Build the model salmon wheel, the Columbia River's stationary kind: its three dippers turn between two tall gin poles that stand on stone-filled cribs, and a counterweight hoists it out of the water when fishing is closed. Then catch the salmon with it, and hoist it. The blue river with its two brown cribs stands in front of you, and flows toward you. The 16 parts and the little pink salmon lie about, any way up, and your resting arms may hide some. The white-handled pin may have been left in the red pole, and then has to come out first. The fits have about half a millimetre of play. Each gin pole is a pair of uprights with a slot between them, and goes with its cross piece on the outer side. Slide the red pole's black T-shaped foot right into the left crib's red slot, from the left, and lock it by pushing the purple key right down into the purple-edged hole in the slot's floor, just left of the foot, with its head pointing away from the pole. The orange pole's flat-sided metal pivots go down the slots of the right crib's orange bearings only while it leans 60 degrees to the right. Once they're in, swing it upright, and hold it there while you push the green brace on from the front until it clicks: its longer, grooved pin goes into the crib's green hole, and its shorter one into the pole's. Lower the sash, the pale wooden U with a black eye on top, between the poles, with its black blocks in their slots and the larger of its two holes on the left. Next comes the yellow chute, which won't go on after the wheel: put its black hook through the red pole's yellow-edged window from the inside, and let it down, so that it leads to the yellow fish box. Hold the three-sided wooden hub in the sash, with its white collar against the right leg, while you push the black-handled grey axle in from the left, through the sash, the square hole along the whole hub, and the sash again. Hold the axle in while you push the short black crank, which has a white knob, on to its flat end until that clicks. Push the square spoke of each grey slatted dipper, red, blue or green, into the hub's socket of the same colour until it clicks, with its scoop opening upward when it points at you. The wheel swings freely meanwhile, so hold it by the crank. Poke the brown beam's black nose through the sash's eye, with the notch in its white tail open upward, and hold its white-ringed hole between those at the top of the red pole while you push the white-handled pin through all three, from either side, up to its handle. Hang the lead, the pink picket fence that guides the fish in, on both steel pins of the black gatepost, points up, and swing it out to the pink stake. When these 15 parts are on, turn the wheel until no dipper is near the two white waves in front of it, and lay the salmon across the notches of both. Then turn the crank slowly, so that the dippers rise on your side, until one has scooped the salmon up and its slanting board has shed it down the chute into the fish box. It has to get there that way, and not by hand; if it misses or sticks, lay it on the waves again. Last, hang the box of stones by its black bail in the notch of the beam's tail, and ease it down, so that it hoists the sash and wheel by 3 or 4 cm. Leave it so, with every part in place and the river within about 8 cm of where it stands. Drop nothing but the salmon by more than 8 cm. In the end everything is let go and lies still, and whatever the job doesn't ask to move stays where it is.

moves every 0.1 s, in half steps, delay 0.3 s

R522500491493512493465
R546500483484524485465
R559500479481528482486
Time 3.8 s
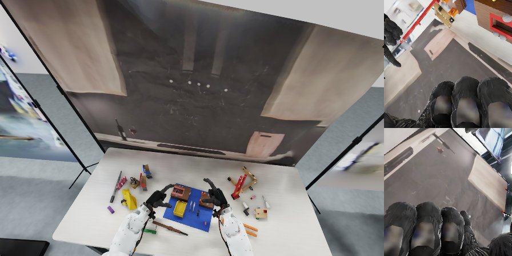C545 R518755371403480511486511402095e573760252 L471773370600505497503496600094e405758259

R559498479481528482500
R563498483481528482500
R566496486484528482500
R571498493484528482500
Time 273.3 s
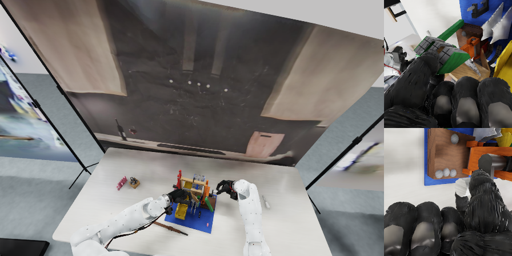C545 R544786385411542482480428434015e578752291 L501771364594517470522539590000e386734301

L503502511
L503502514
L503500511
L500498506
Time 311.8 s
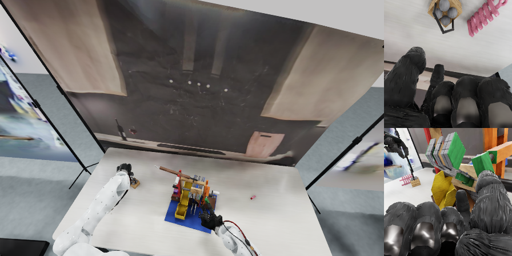C545 R523779361493486599579439497027e597743251 L398774413543584533433506574023e378725297

L468536505500484503500
L453544508500478503500
L449550507499476504500
L465534505500484503500
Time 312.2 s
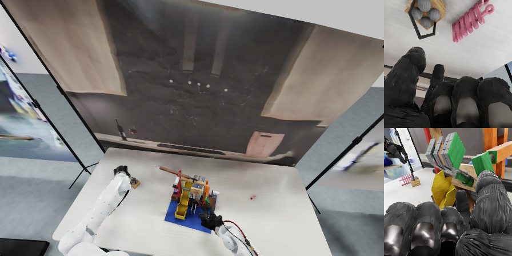C545 R523779361493486599579439497027e597743251 L390782414536585538423504564023e381728299

L472526506501486501500e523522508
L470524505501486501500e523522508
L475528501499486501500
L477522500499488501500
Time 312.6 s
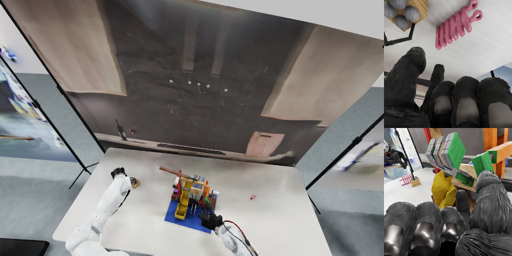C545 R523779361493486599579439497027e597743251 L382790416529586543415502553023e385732301

L482516505501492501500
L485512505501494501500
L487510502500494500500
L489508503500494500500
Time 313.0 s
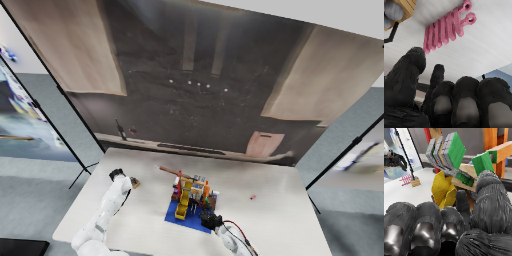C545 R523779361493486599579439497027e597743251 L378794416524586545411501546023e388735303

L486508503501494501500
L486508503501494501500
L490504502
L496500502
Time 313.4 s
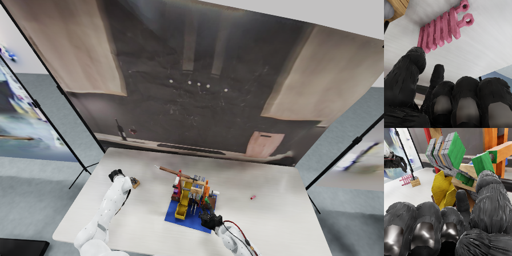C545 R523779361493486599579439497027e597743251 L375797417522586545410501543023e390736304

L496498502e508508500
L496498502e507508498
L500504497
L500504497
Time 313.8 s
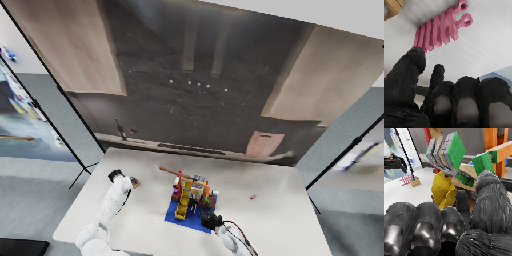C545 R523779361493486599579439497027e597743251 L374797417521586546409500541023e391737305

hold
hold
hold
R500500503500500500470
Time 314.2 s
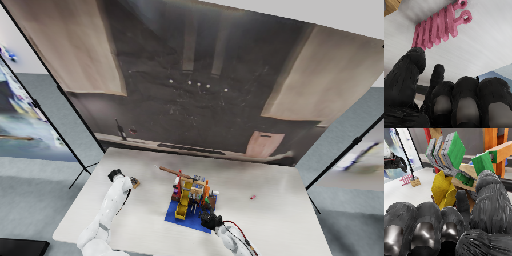C545 R523779361493486599579439497027e597743251 L374797417521586547409500541023e392737305

R499502504500500500470
R499502510501500501495
R500500514
R502498516
R502496516
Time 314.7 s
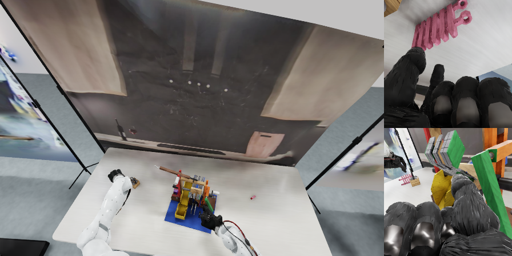C545 R523780362493487599579439497000e597743251 L374797417521586546409500541023e392737305

R500498511
R500498511
R500498511
R502496513
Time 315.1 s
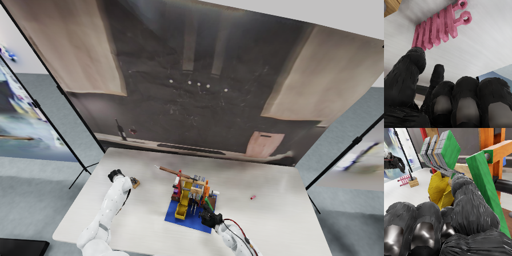C545 R523780364493486599579439497000e596744252 L374797417521586546409500541023e392737305

R500496511
R500498511
R502498513
R502498507
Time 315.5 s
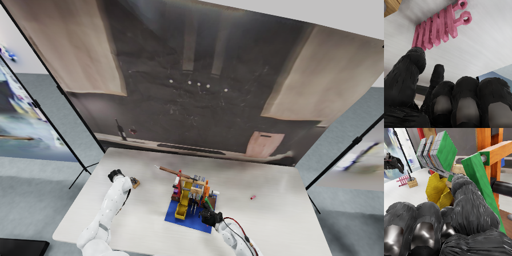C545 R524780366493486599579439497000e596745254 L374797417521586546409500541023e392737305

R500496503
hold
hold
hold
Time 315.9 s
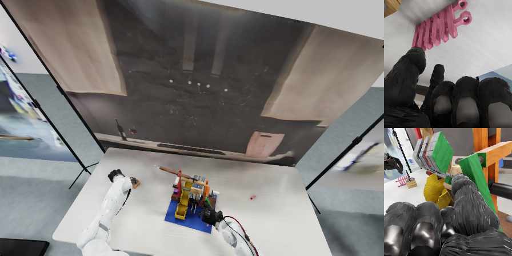C545 R524780367493486599579439497000e595745255 L374797417521586546409500541023e392737305

hold
R500498503
R502498507
R502498507
R502500507
R502500504
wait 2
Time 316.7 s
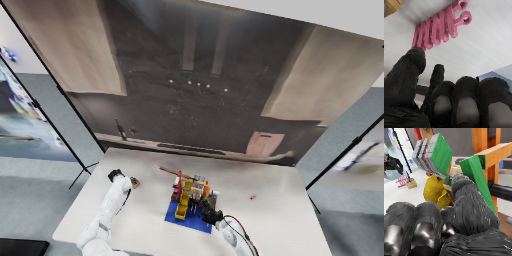C545 R524780368493486599580439497000e595745255 L374797417521586546409500541023e392737305

hold
L503516508
L506530514499498501500
L509528514
L510520515
L506516514
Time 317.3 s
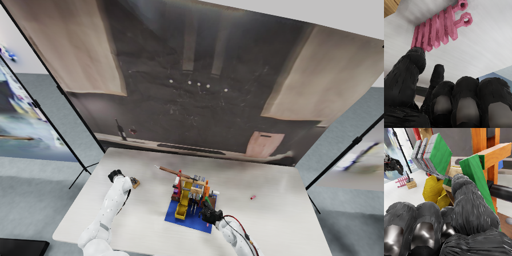C545 R524780368493486599580440497000e595746255 L374800418521586546409500541023e393738306

L506514511
L504510510
L504506510
L506506508
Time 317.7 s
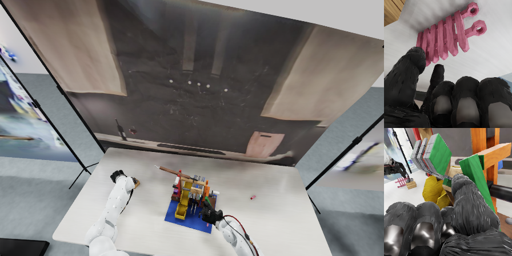C545 R524780369493486599580440497000e595746255 L375805420520587546408500540023e398739309

L506508508
L504510510
L504504507
L503498506
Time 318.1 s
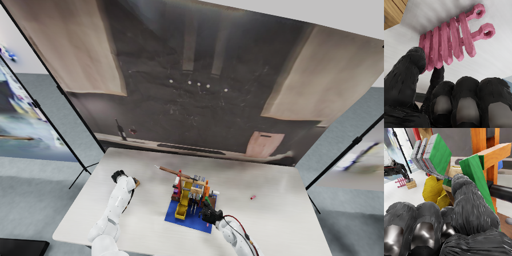C545 R524780369493486599580440497000e595746255 L376807421520587546408500540023e401739311

L502496504
L500496503
L501496501
L501496501
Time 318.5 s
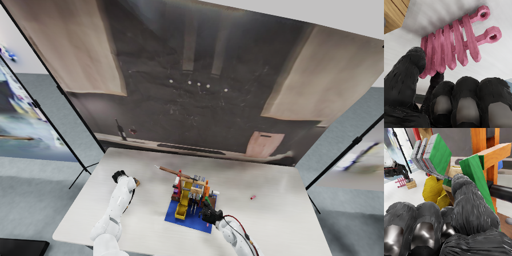C545 R524780369493486599580440497000e595746255 L376808422520587546408500540023e402739312

hold
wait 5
L501500501500500500475
L501500501499500499475
hold
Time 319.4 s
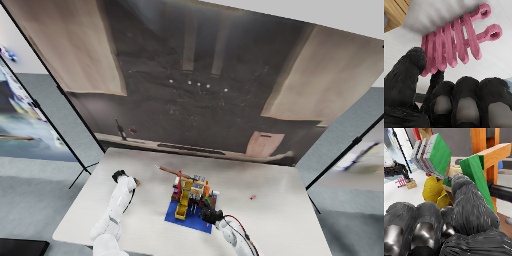C545 R524780369493486599580440497000e595746255 L376808422520587546408500540023e402739312

hold
hold
L500492500
L501484501
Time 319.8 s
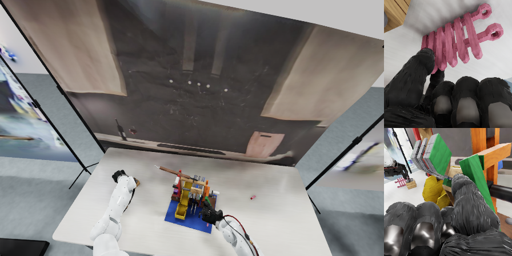C545 R524780369493486599580440497000e595746255 L376808422520587546408500540008e402739312

L499466501
L499456501
L499446501
L500444500
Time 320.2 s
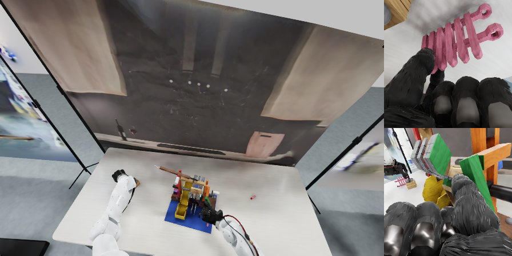C545 R524780369493486599580440497000e595746255 L376805422521587545408501540008e401739312

L499462501
L499484501
hold
hold
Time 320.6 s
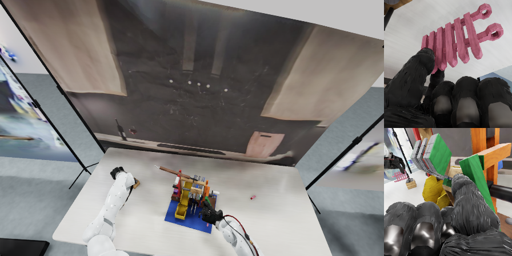C545 R524780369493486599580440497000e595746255 L376796422521587545408501540008e396736310

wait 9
R497500492
R495500485
R495500479
R498502482
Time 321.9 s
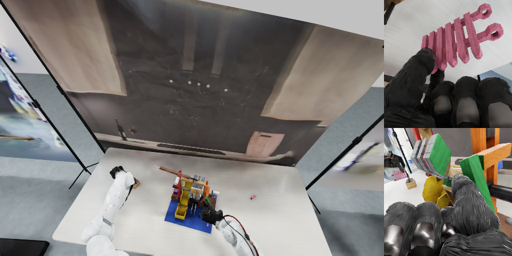C545 R524780368493486599580440497000e595745255 L376795422521587545408501540008e395736310

R497502483
R498502484
R497502483
R498502487
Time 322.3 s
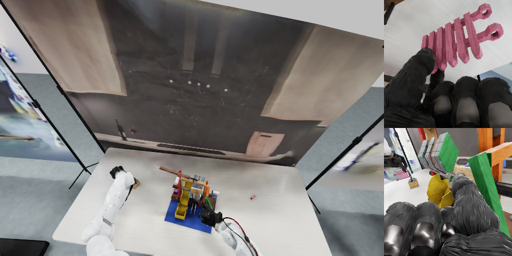C545 R523780365493486599580440497000e596745253 L376795422521587545408501540008e395736310

R501500493
R501500496
hold
hold
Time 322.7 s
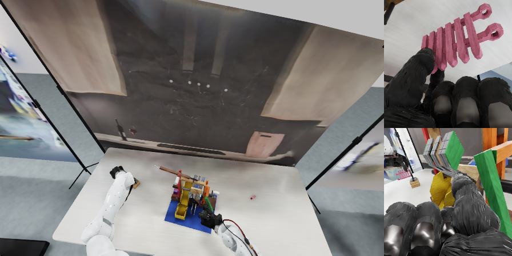C545 R522780363493486599580440497000e596744252 L376795422521587545408501540008e395736310

hold
Le520524494
Le541544489
L508508500e555550492
L510510498501500493498e554542493
L507510498500498494498
